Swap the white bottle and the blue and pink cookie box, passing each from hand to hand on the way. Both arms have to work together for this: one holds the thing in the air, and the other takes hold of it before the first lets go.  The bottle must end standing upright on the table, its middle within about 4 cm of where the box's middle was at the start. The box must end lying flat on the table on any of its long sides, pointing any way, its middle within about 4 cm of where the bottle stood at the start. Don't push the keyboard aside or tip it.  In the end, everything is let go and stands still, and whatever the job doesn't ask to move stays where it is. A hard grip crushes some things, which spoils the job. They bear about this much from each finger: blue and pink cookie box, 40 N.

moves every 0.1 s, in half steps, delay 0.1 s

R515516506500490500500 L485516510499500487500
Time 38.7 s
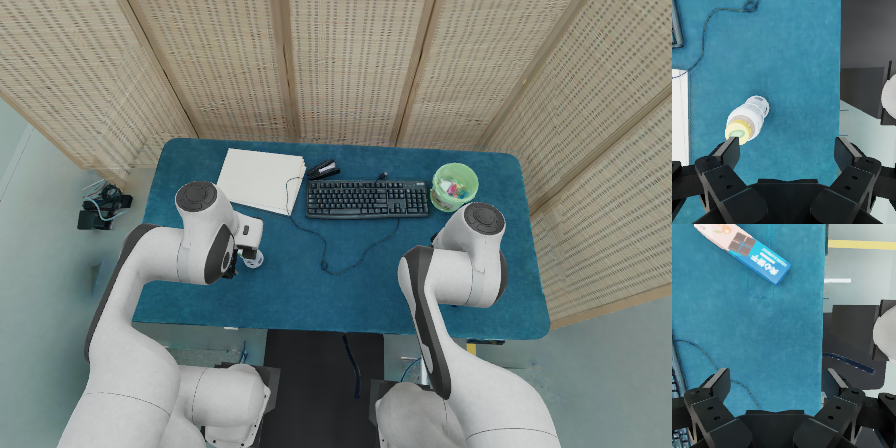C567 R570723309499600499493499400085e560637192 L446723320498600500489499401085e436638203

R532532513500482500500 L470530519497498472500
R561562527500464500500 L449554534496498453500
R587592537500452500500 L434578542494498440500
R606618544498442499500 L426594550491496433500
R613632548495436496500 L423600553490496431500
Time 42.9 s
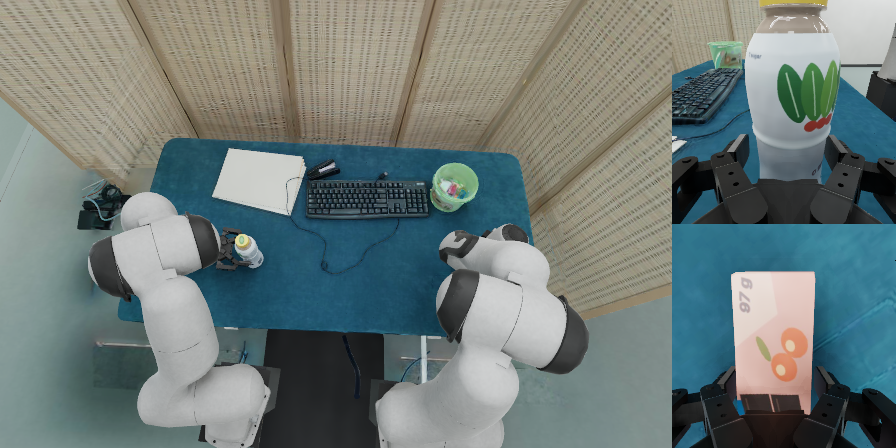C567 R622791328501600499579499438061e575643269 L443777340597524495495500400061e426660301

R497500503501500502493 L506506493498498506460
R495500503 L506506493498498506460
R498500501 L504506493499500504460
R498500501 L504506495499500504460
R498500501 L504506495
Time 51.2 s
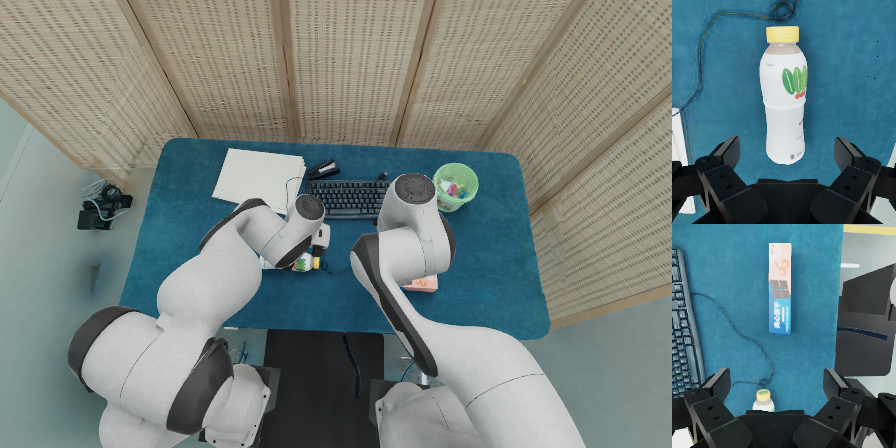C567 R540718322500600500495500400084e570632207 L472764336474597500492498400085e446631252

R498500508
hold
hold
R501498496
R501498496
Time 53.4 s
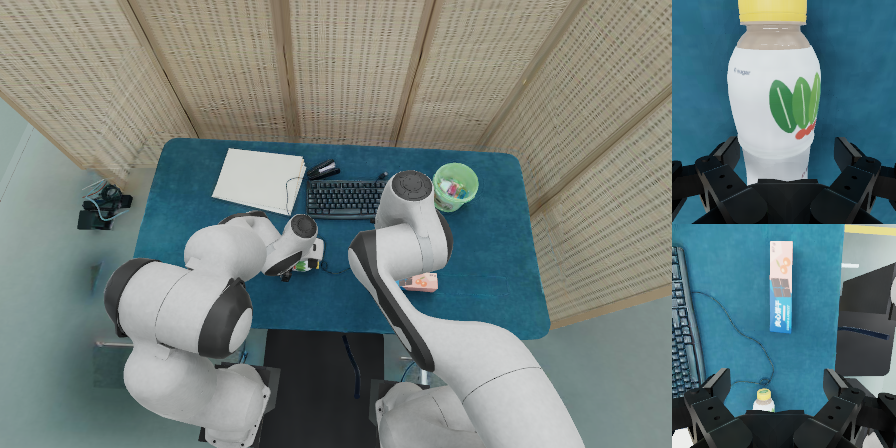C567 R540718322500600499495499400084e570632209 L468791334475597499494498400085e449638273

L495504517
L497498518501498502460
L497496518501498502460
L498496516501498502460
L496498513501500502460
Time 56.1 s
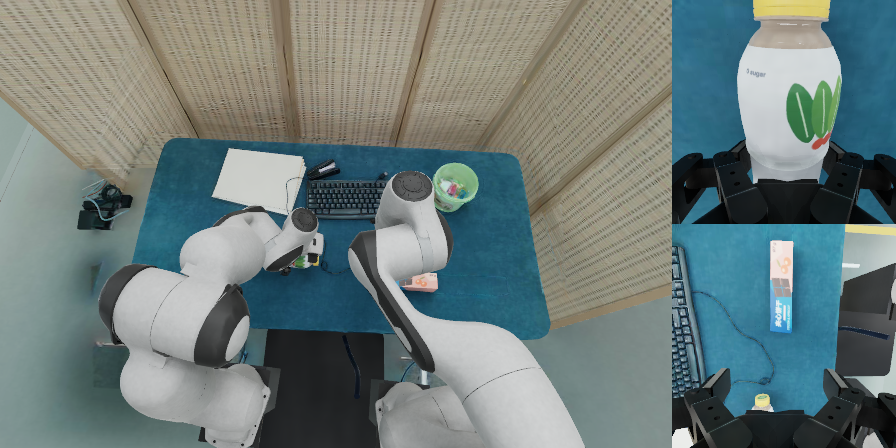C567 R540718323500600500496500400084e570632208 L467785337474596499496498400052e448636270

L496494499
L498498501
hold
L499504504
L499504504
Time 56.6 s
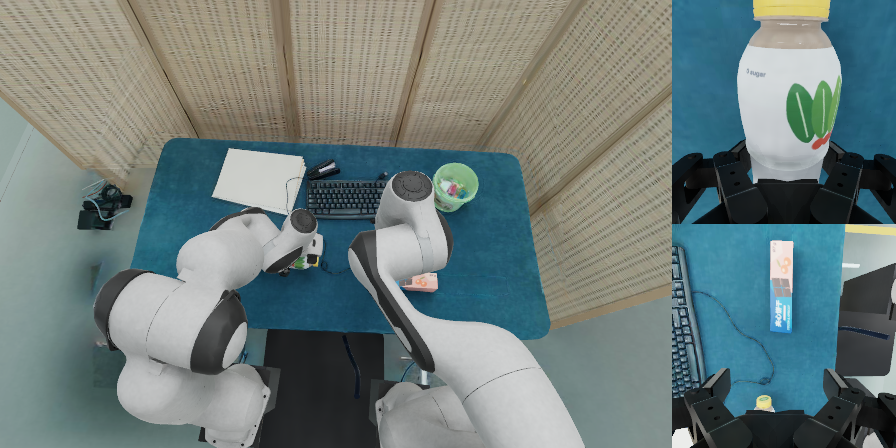C567 R540718323500600500496500400084e570632208 L467784336474597500495499400052e448635268

L499504502
L501504502
L501504502
L501504502
L501504502
L501504502
L503480503499502496490
L503456503500502492490
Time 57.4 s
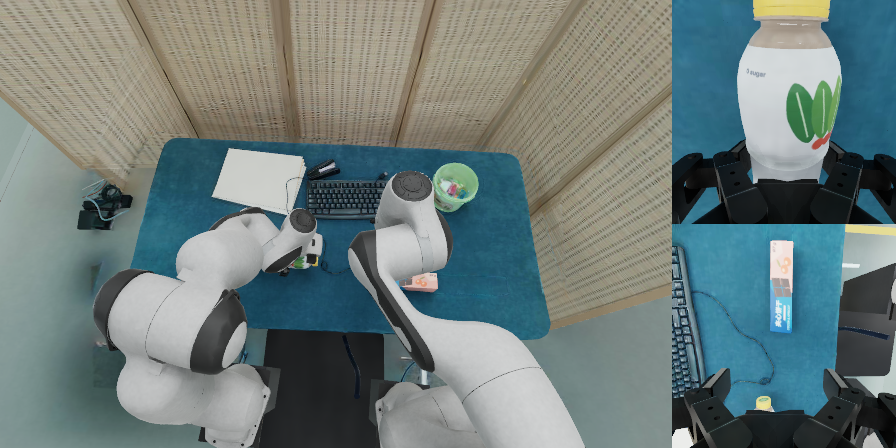C567 R540718323500600499496499400084e570632209 L467784336474597499495498400052e447635266

L510426503500500471490
L512400501501500452490
L518386497504500441490
L521384491507500438490
L536396483507498438490
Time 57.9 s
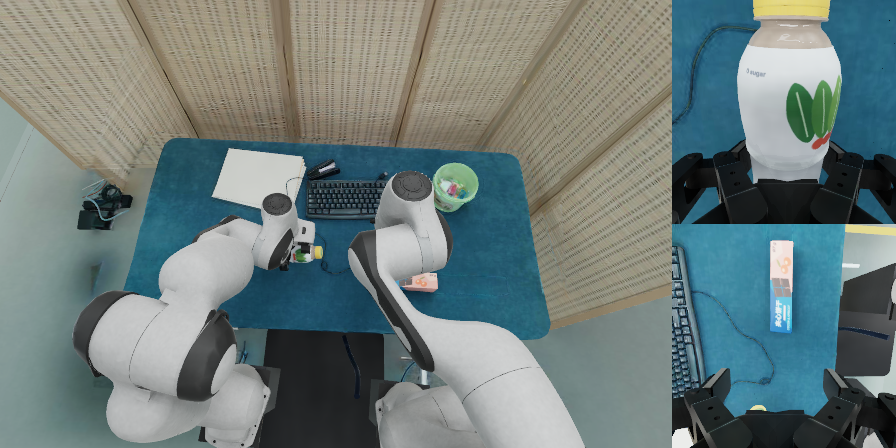C567 R540718323500600499496499400084e570632209 L472772337501600495495495400052e445632258

L553410475503500437490
L574430473502500434490
L588444474500500434490
L596460477498500433490
L598470477496498432490
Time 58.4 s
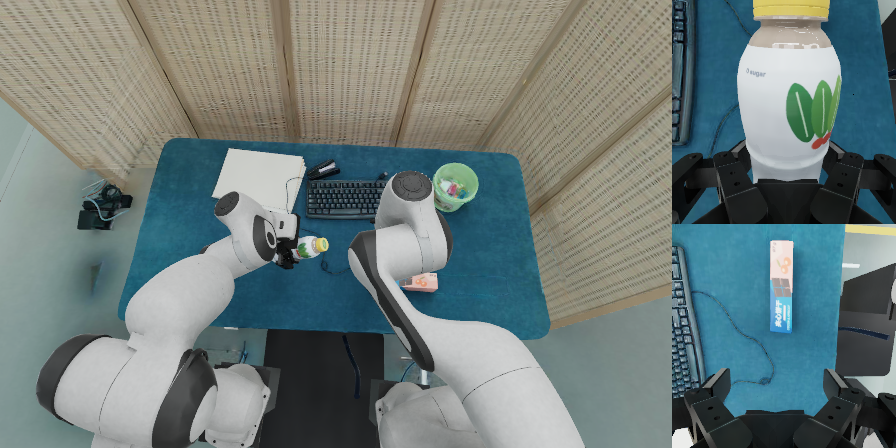C567 R540718323500600499496499400084e570632209 L486757334549587496494499400052e441630246

L597480479496498432490
L596490483495498434490
L595502485493498434490
L594510489493500434490
L596514491491500433490
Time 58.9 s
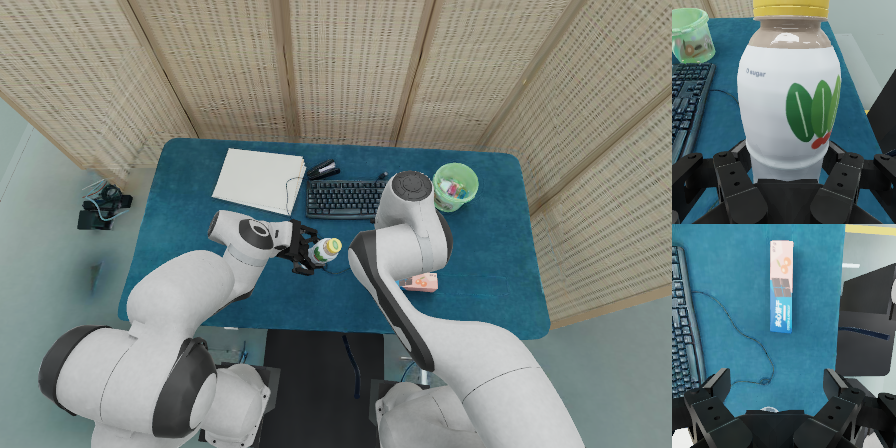C567 R540718323500600499496499400084e570632209 L504752329581559496494502400052e441631250

L595516495491500435490
L606516498491500452490
L616518499492500469490
L635516494494502486490
L650508483493504494490
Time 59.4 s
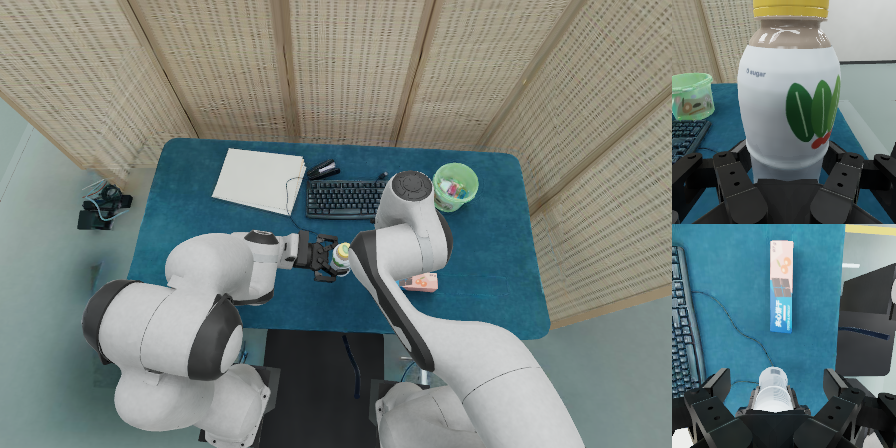C567 R540718323500600499496499400084e570632209 L524753326596526497496502400052e448635265

L636506481494504498490
L614508484
L570512494495500503490
L534516505495500505490
L509518511495498505490
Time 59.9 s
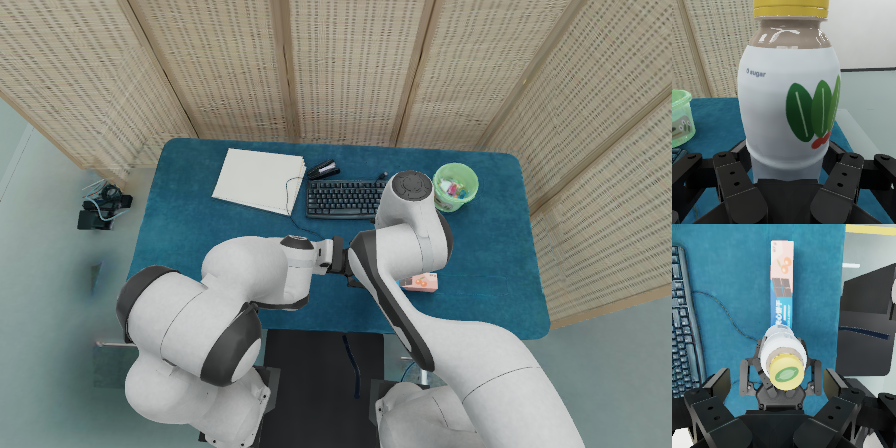C567 R540718323500600500496500400084e570632209 L544751321597524494494502400052e454636267

L503518513493498502490
L503516511493498502490
L504516509493498502490
L504514509493498502490
L505510505494500500490
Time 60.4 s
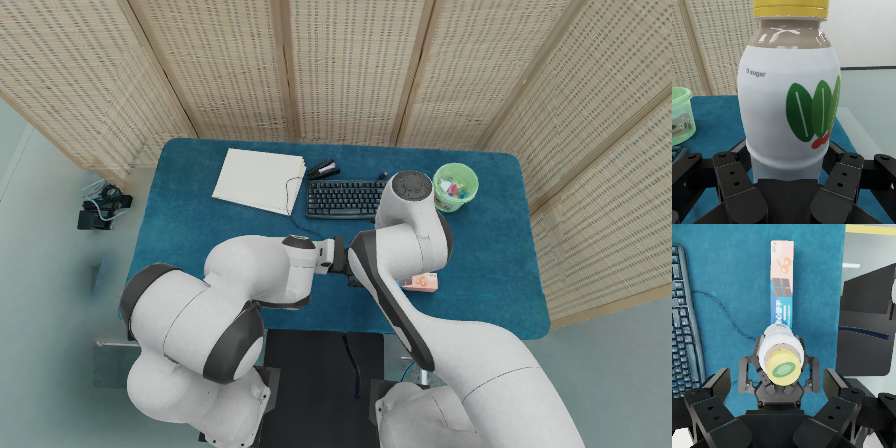C567 R540718323500600500496500400084e570632209 L544753323597525495494502400052e455637268

L506504502
L505500497
L504496495
L502494494
L499494496
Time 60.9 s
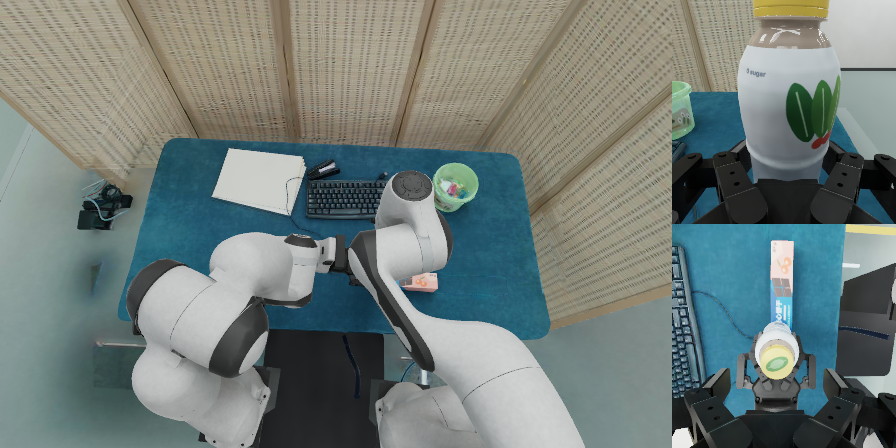C567 R540718323500600500496500400084e570632209 L545754323596526494494499400052e456638270

L497494497
L496494499
L496494499
L497494497
L497496497
L497496497
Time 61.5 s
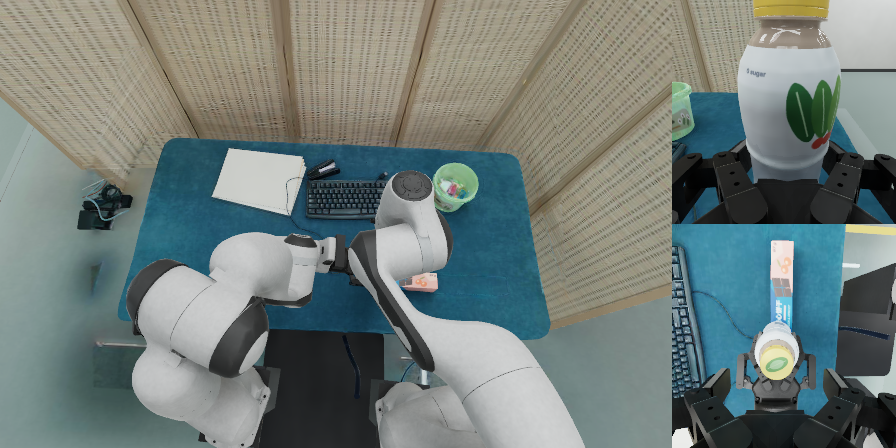C567 R540718323500600499496499400084e570632209 L545754323597525494494499400052e456638270

L497496497
R502524501 L497498497
R502550501 L497498497
R502586501 L497498497
R502616501 L497498497
R503610497 L497498497
R504592495 L497498497
R503564497 L497498497
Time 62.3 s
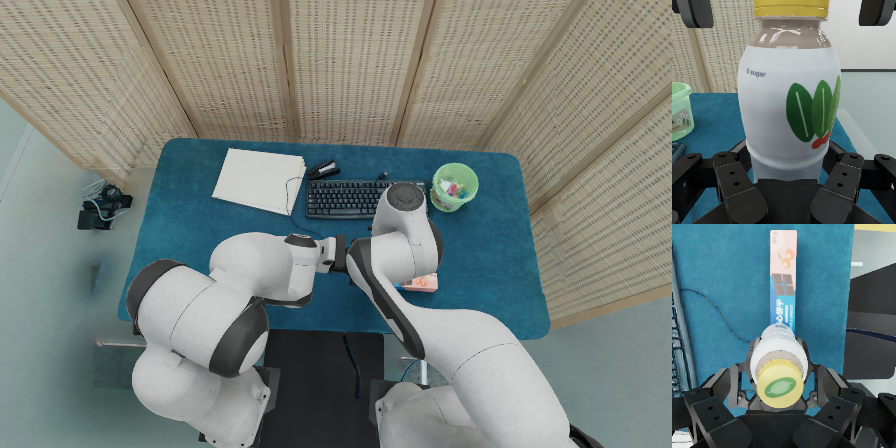C567 R540733323500600499496499400084e568631214 L545754323597525494494499400052e456638270

R503542497 L497498497
R502522499 L497498497
R503512497 L497498497
R503506497
R503506497
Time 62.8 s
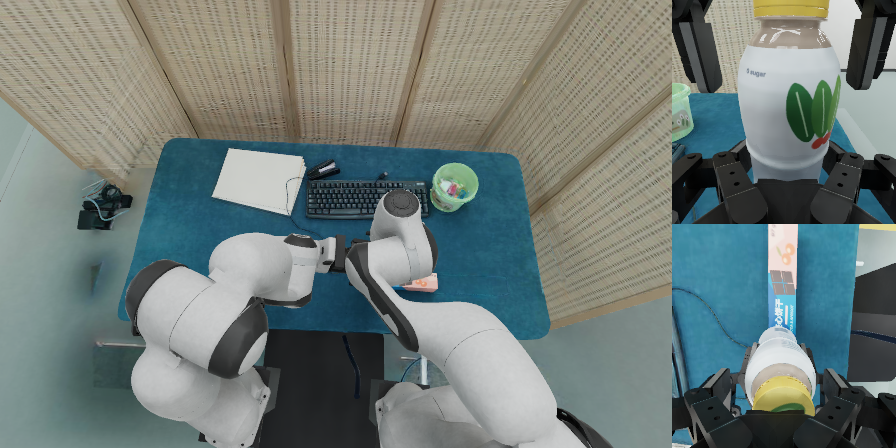C567 R539739324500600498496498400084e567630218 L545754323597525494494499400052e456637269

R503506497
R503506497
R504504495
R504502495
R501500496
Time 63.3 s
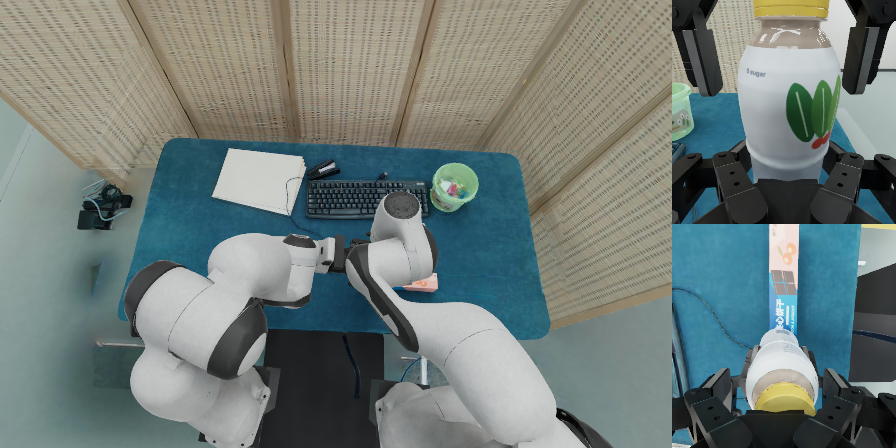C567 R540740324500600499496499400084e567630217 L544754323597525494494499400052e456637269

R499496496
R499494496
R499494496
R499494496
R496496493502500501495
R492496490502500501495
R492498490502500501460
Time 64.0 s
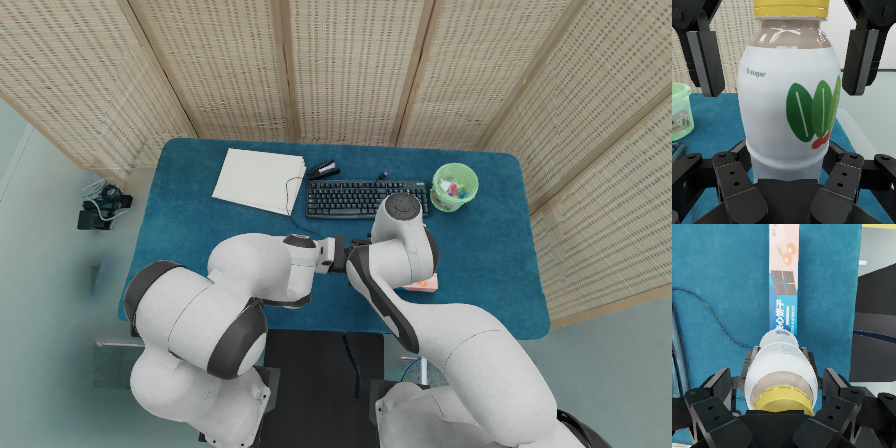C567 R540740323500600499496499400082e567630217 L544754323597525494494499400052e456637269

R494498492500500500460
R495498496500500500460
R496498499500500500460
R496500499500500500460
R497500497500500500460
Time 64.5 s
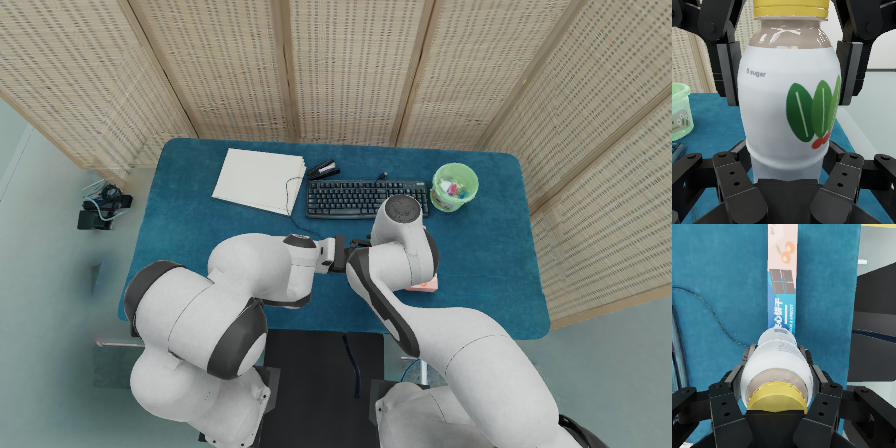C567 R539740322499600500496500400059e568630216 L544754323597525494494499400052e456637269

R497500497500500500460
hold
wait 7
L501500502500498500533
L501498502500498500533
L501498502500498500533
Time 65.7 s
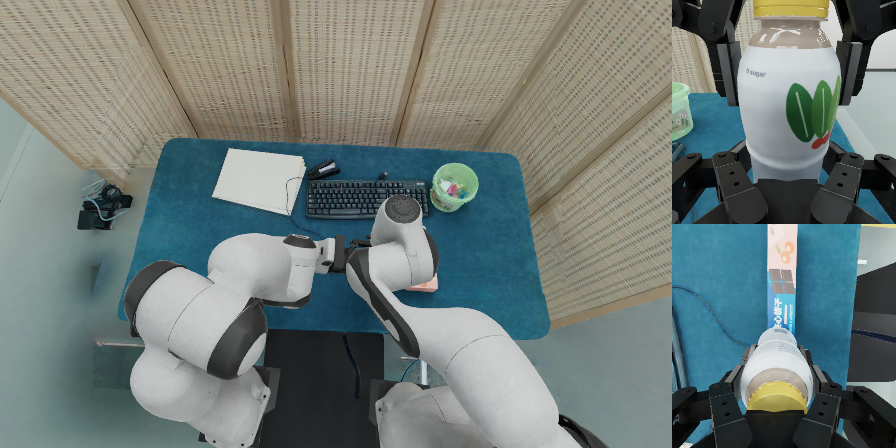C567 R539740322499600500496500400059e568631216 L545753322597525494494499400056e456637269

L501502504501498502525
R531490509 L472504505499498504514
R559486512 L443508503
R611486512 L399506503
R655488510 L363500500
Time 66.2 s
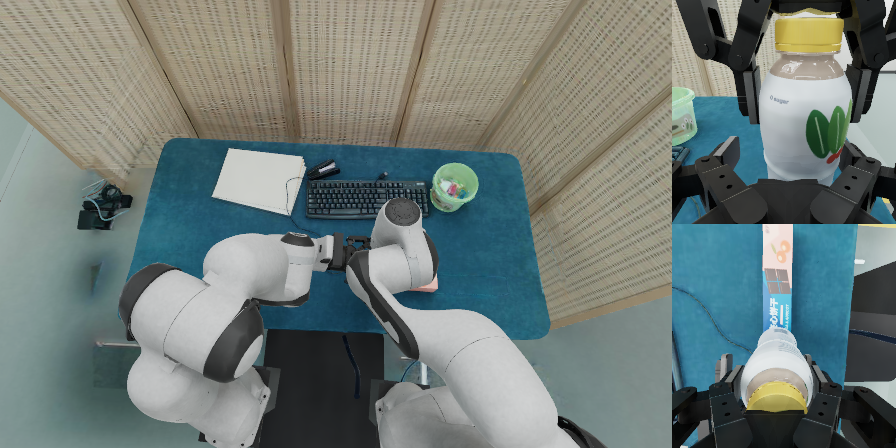C567 R541741321499600499496499400058e568631215 L542751324597525495495500400085e454636267

R689490508 L338498499500500516500
R704490511 L333498495502500532500
R706490511502496494490 L338500495503500549500
R702492512500496494490 L343504496504498561500
R701490516500496492490 L347508499504498568500
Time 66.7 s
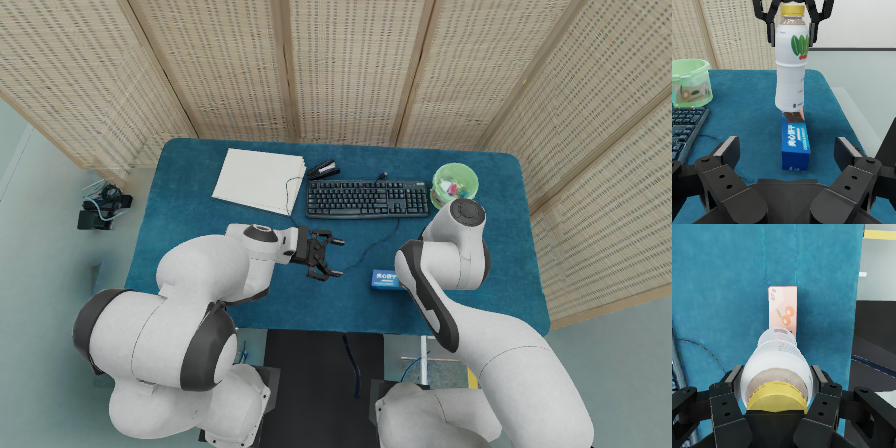C567 R575741321496600500494500400058e570631212 L511752328589544495494499400085e444632258

R703490523498496491490 L348512502506498570500
R707502526496496491490 L346520503506498570500
R712518529494496490490 L345526505506498568500
R681568529493496488490 L366526504504500559500
R648610528491498487490 L385526502503500551500
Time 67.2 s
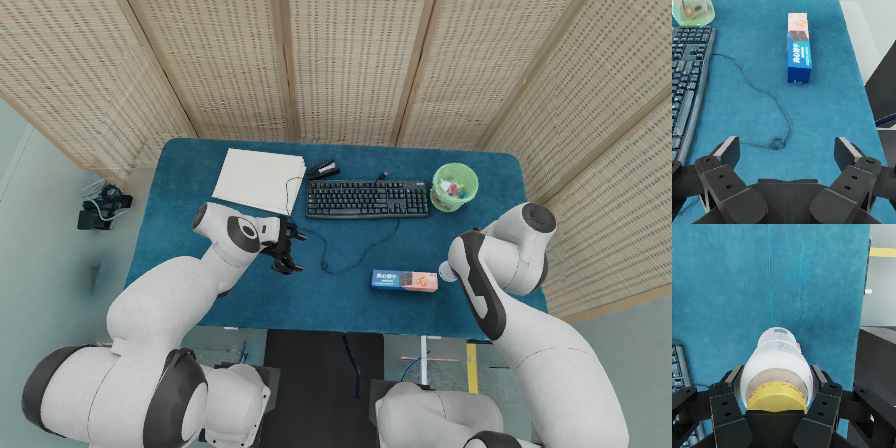C567 R607741322495600504494504400058e572631217 L482753332562579498497500400085e438630242

R595622524489498489490 L431522495501502534500
R559614520488496492490 L465520490501502519500
R538586519491496493490 L487518488501504511500
R531558517493496494490 L492518485500504506500
R529538516497496495490 L491516487500504506500
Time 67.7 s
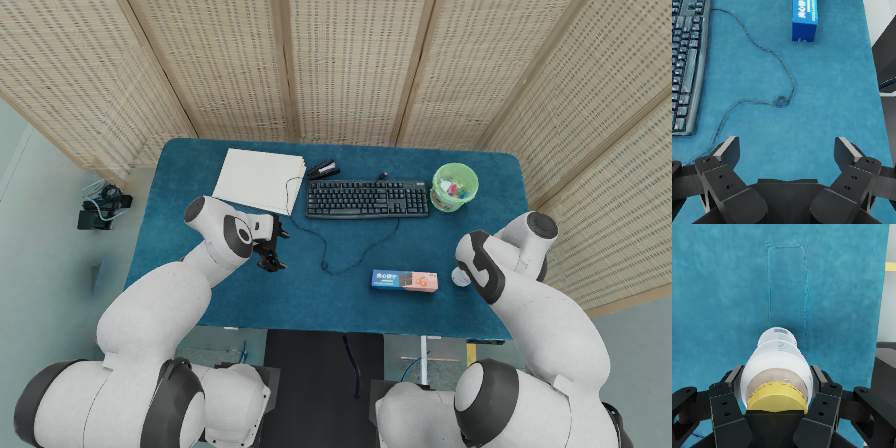C567 R616758323498600501495501400058e573631233 L474754333552585499497500400085e437630239

R525530515 L491514487500502506500
R523522515 L494512490
R524518511 L498506493
R522514510 L501502496
R522512510
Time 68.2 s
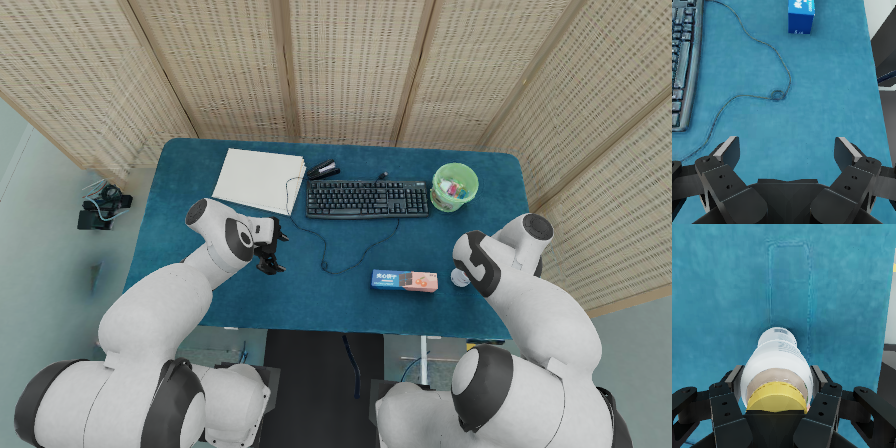C567 R616762324498600501495501400058e573631237 L473756331550587498496500400085e437630239

R522512510
R522512510
R522512510
R521512508
R517512507
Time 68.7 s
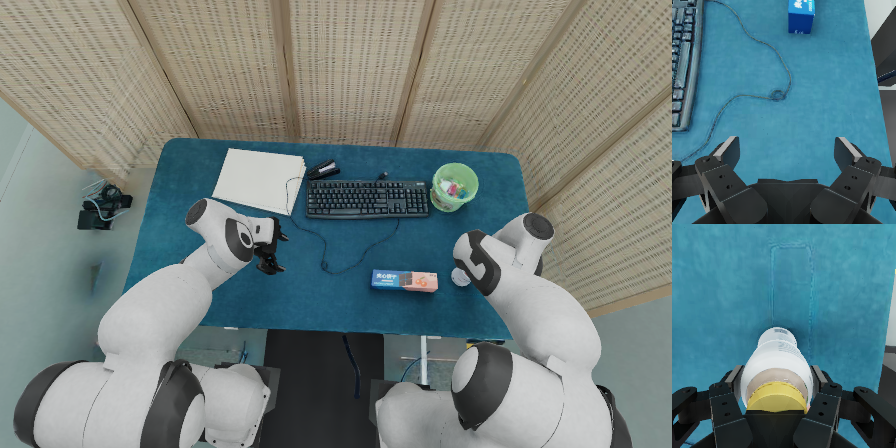C567 R617762325498600501496501400058e573631238 L473756331549587498496500400085e437630239

R512512501
R507510498
R505510495
R505510495
R505510495
R505510495
R504510495
R504510495
R504510495
R504510495
R504510495
R504508495498500499526
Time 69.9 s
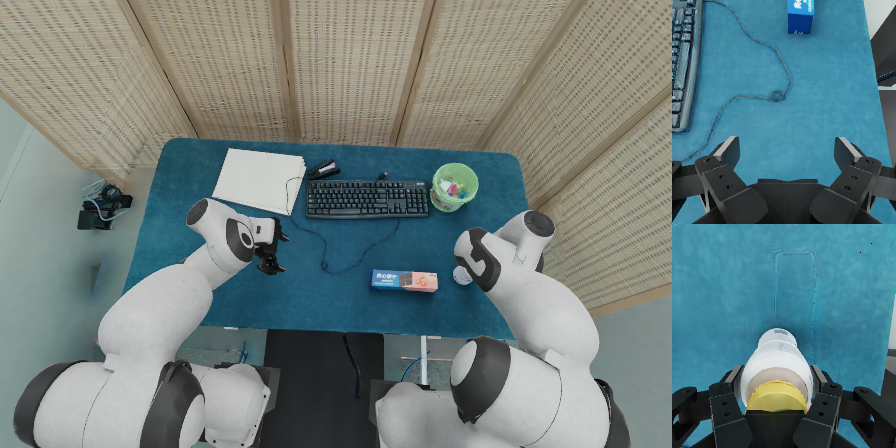C567 R618762326499600501496501400059e573632240 L473756331549587498496500400085e437630239

R503504497498500499526
R503502497498500499526
R501500496498502499519
R495468496498502499508
R490440497
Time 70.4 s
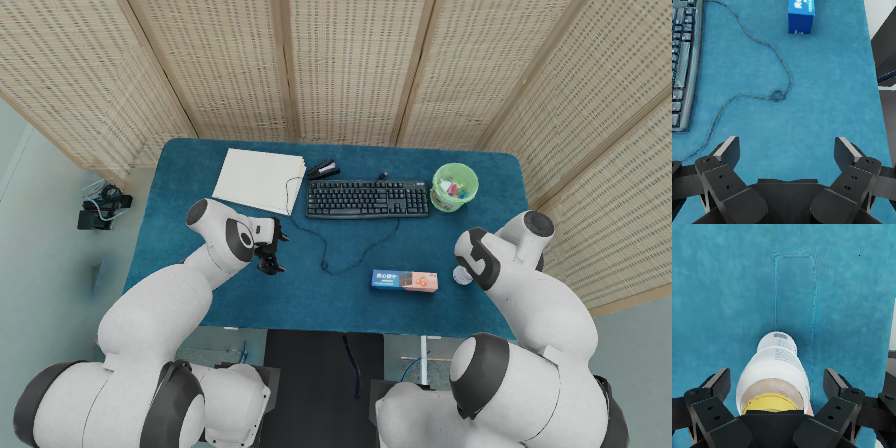C567 R620762326500600501496501400084e573631240 L473756331549587498497500400085e437630239

R473392493
R454350487
R401354475
R359376461
R328434446
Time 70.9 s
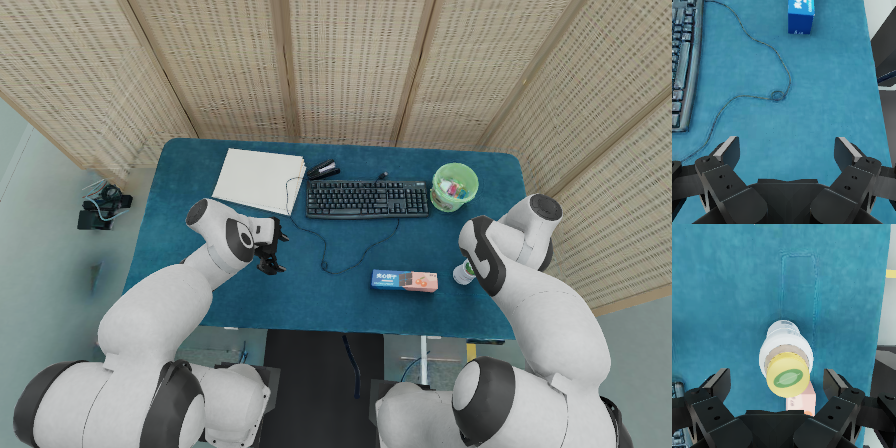C567 R611745329498600500496500400084e572631231 L473756331549587498496500400085e437630239

R315484434
R330542430
R353580432497504495500
R400616448500504494500
R437638458502504494500
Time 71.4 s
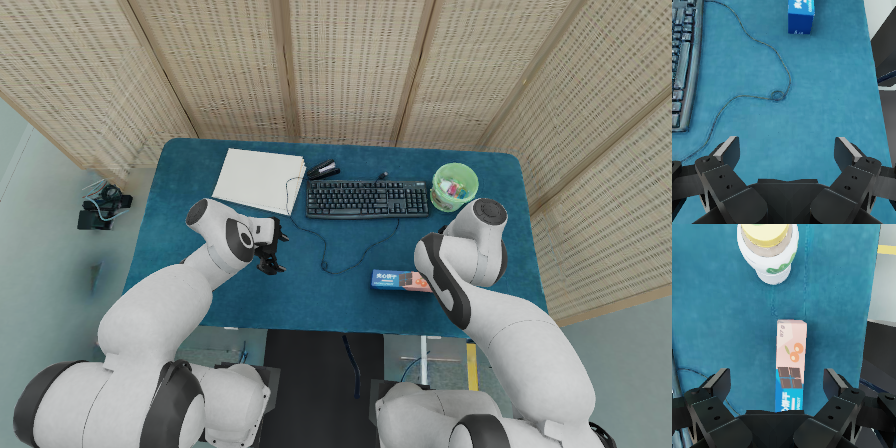C567 R582750324497600500497500400084e570630222 L473756331549587498496500400085e437630239

R469632471499506496500
R485618479497506497500
R491574489497506497500
R493536494
R491506495
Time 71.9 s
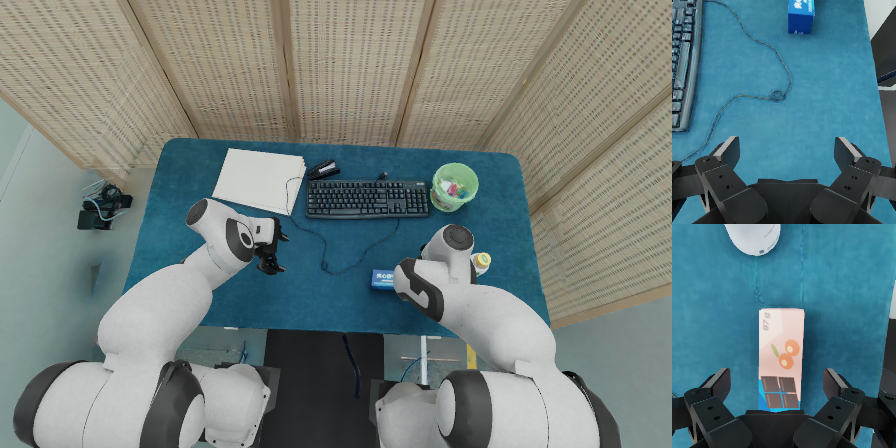C567 R577774320500600499497499400084e568630235 L473756331549587498496500400085e437630239

R490488497
R488484499
R488484497
R487486494
R489486493
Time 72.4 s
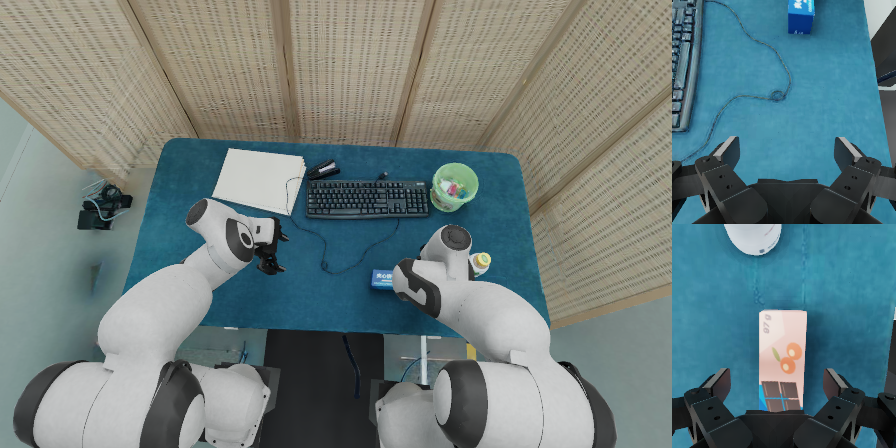C567 R577774321500600500496500400084e568631238 L473756331549587498496500400085e437630239

R490488491
R494490490
R497494489
R499498489
R500502492
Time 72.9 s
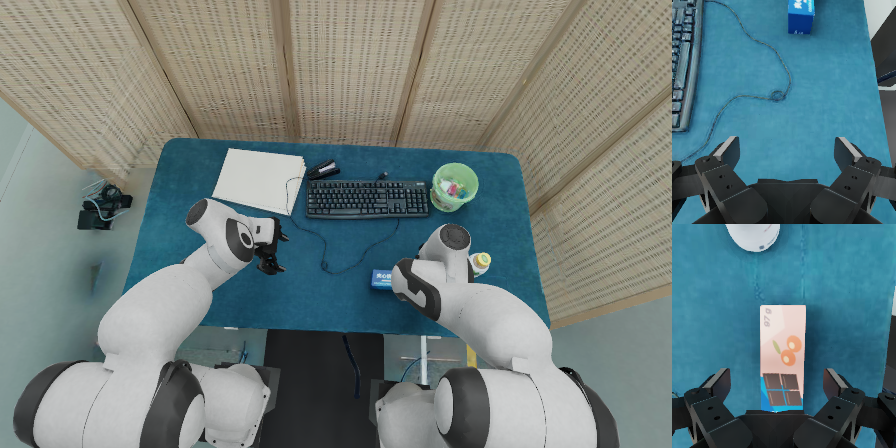C567 R575772321500600500495500400084e568630236 L473756331549587498496500400085e437630239

R502504494
R505502497
R504502501
R505500504
R505500504
R505500504
R505500504
R505500504
R503500503
R503500503
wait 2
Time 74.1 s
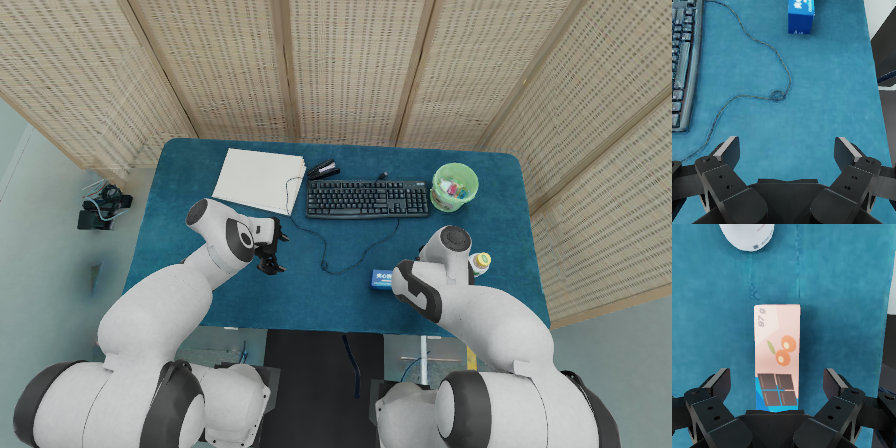C567 R575772319499600500495500400084e568631237 L473756331549587498496500400085e437630239

R501524502
R501546502
R502578501
R501608498498500499500
R499610496
R501598498
R499578502
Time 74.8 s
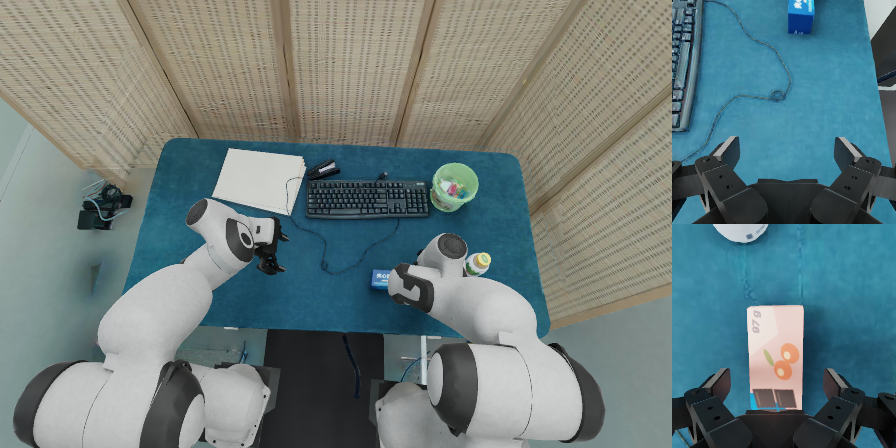C567 R576782319499600501493501400084e566632245 L473756331549587498496500400085e437630239

R500558508
R501538511
R501526511
R503518511500498500462
R504516509500498500462
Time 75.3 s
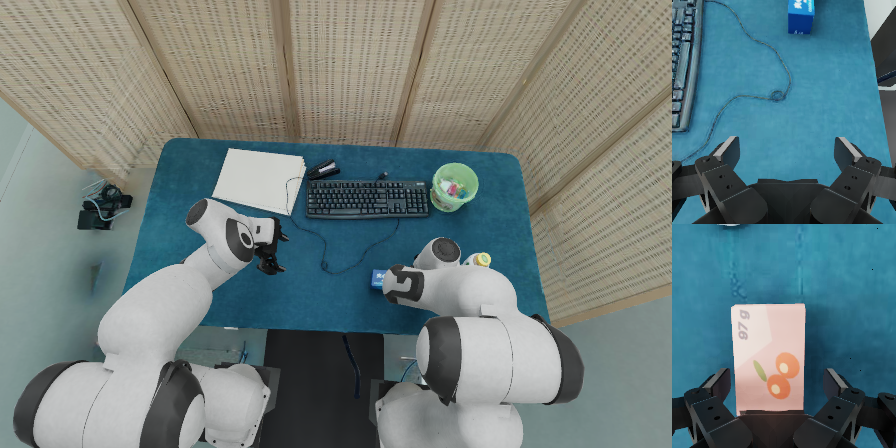C567 R575789318500600499494499400082e564635254 L473756331549587498496500400085e437630239

R504516509500498500464
R502516507500498500479
R503516505500500500493
R501516502e494508521
R501516502
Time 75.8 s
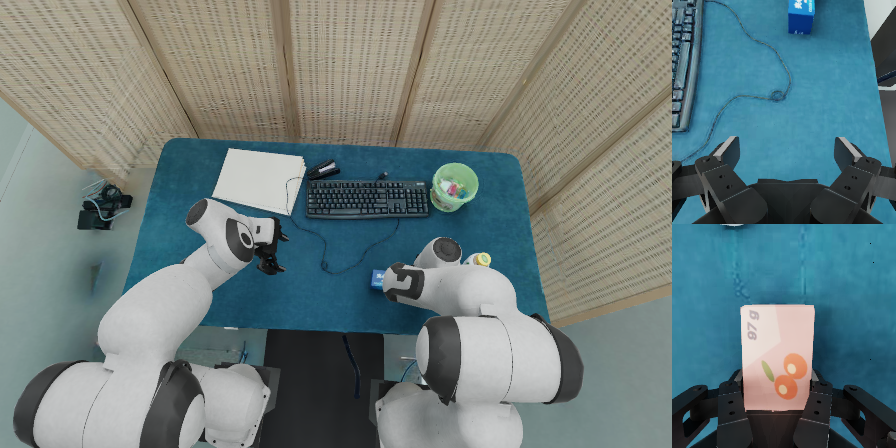C567 R575789319499600500494500400047e564635254 L473756331549587498496500400085e437630239

R501516502
R501516502
R501516502
R501514502
R501514502
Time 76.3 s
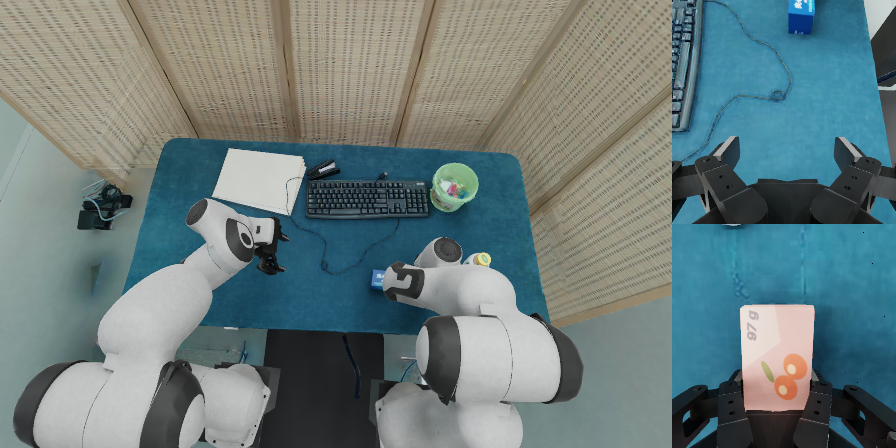C567 R575789319498600500494500400047e564634253 L473756331549587498496500400085e437630239

R501486502
R499460504
R473416507
R446374508
R393374512
R354388511502500501500
R325426510
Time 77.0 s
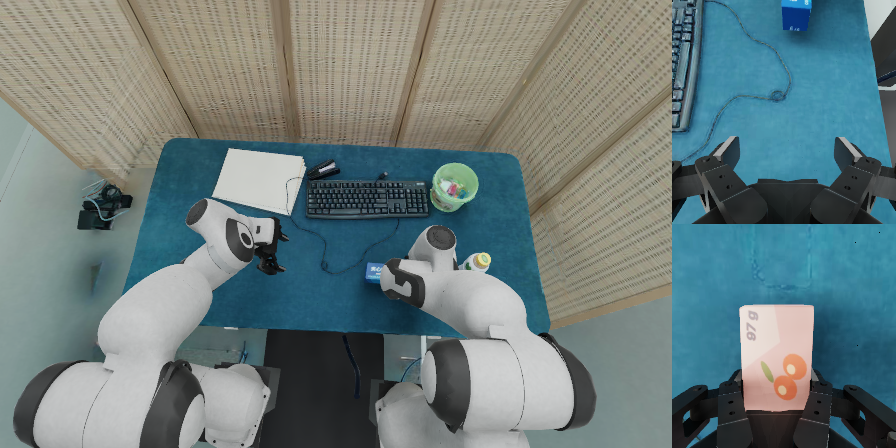C567 R567778323499600499494499400047e564632246 L473756331549587498496500400085e437630239

R317460508
R321482511499498498500
R328490515
R334496523
R337500528495504496500
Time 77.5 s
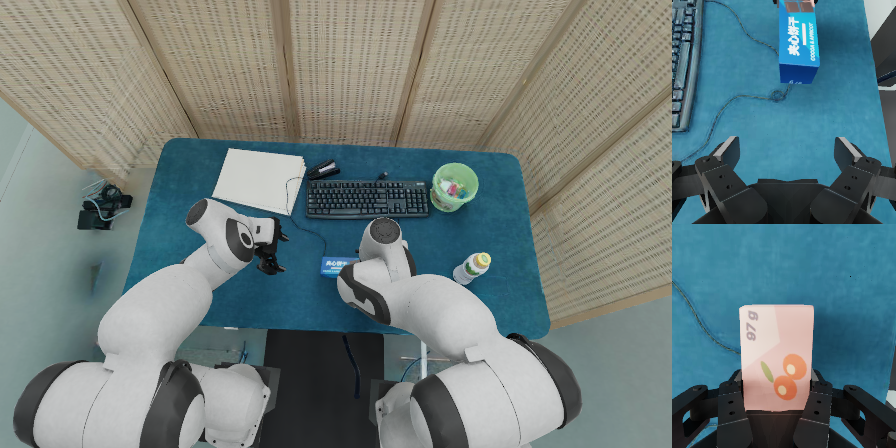C567 R528771326498600502498502400047e558632242 L473756331549587498496500400085e437630239

R362500526495506496500
R385500524495506496500
R435500517497506497500
R474496511497506497500
R500492506497506497500
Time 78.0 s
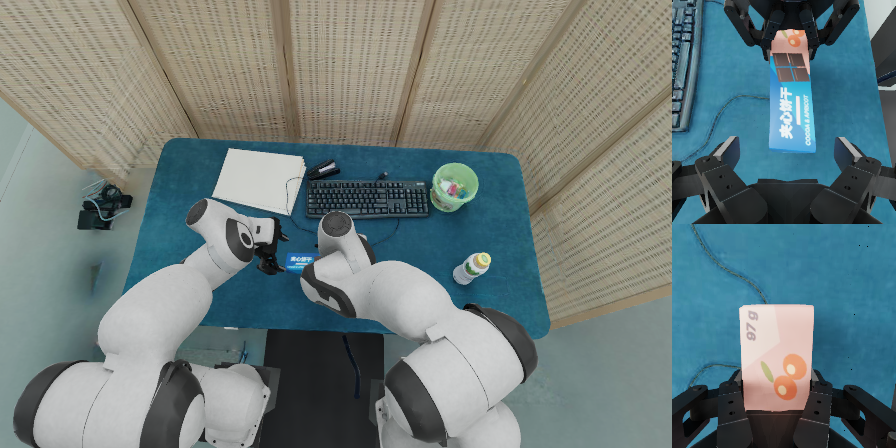C567 R506772329498600501499501400047e551634250 L473756331549587498496500400085e437630239

R510488503497506497500
R510486501497506497500
R510486501499506498500
R508486502
R506488500
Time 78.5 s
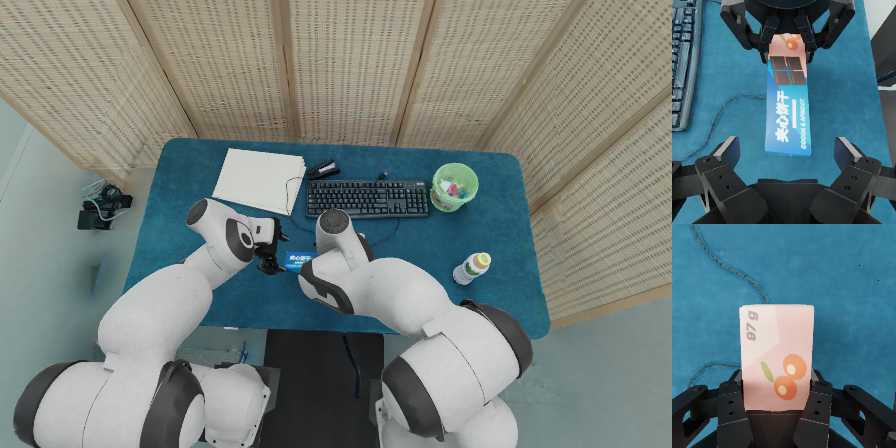C567 R507772330499600500497500400047e550635251 L473756331549587498496500400085e437630239

R505490497
R504492495
R504492495
R502492494
R502494494
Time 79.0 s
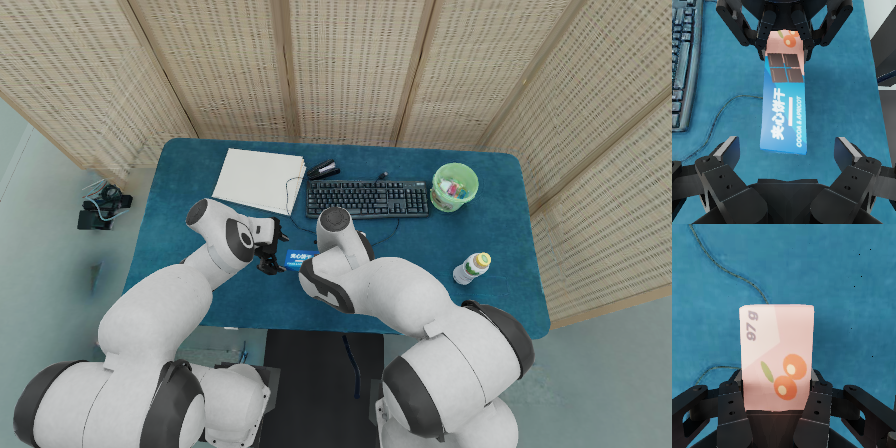C567 R507771330499600499495499400047e550634251 L473756331549587498496500400085e437630239

R502498494
R504502495
R505504495
R505504497
hold
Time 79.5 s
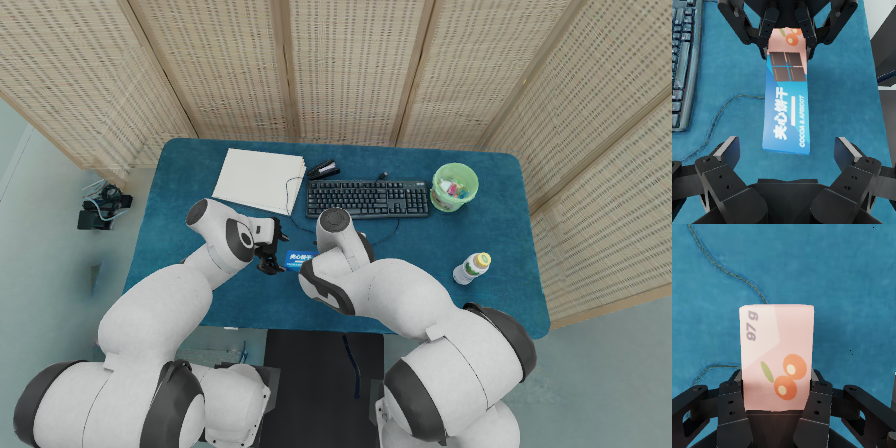C567 R507771329499600499496499400047e551634250 L473756331549587498496500400085e437630239

hold
R499498504
R499498504
R499500504
hold
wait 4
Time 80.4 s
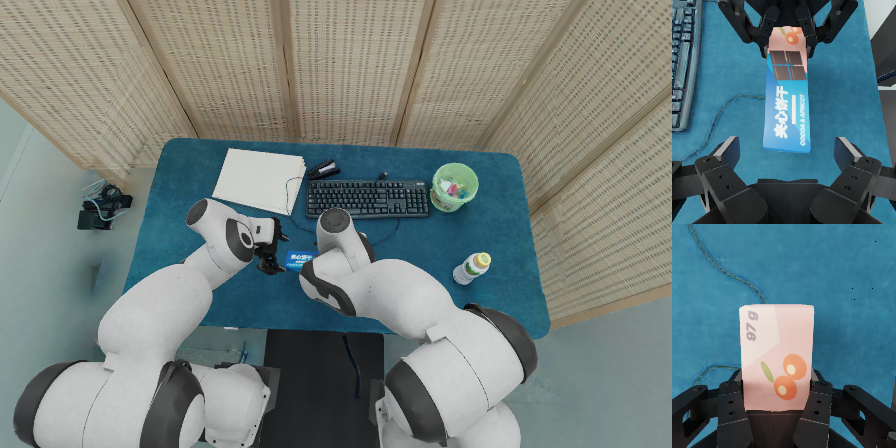C567 R508771329500600500496500400047e551634250 L473756331549587498496500400085e437630239

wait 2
L515520500
L531538500
L552566498
L565590497
L561588496
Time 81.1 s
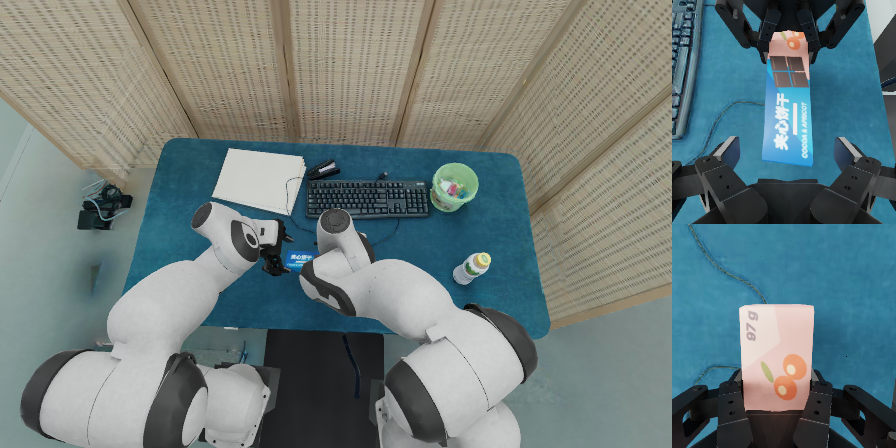C567 R508771329500600500496500400047e551634250 L478760331552586499497500400085e438630243

L549576497498502506500
L534554505
L523534513
L515516514
L509506513
